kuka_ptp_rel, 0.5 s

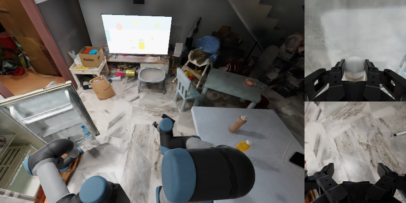R joints -173 -89 143 -170 -90 35, 415 -68 821, 44 5 -90, -43 -87 -26, 85. L joints -128 9 63 -221 -122 16, 474 859 430, 86 24 -44, 28 -96 3, 38. Camera -115 -9 1678, 69 2 -72, 5 -100 3

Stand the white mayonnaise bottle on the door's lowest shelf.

R: PTP_REL {A1 -9.02, A2 5.15, A3 -9.72, A4 19.28, A5 -10.71, A6 22.61}
R: GRIP(84.9)
L: GRIP(0.0)
